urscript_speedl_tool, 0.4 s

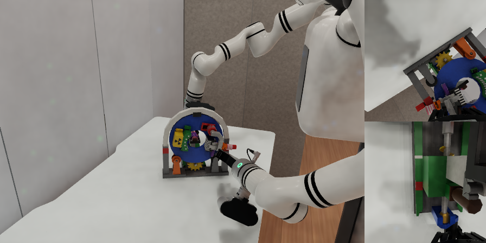R 10 484 1014, -17 96 20, -98 -16 -8, 13. L 122 394 739, -19 21 96, -86 -51 -6, 20. Camera 515, 0 37 93, 100 0 0

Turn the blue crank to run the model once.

speedl(in_tool([-0.011, -0.006, -0.040, 0.00, 0.00, 0.00]), a=5) # right
rq_move(255) # right
speedl(in_tool([0.000, 0.000, 0.000, 0.00, 0.00, 0.00]), a=5) # left
rq_move(176) # left
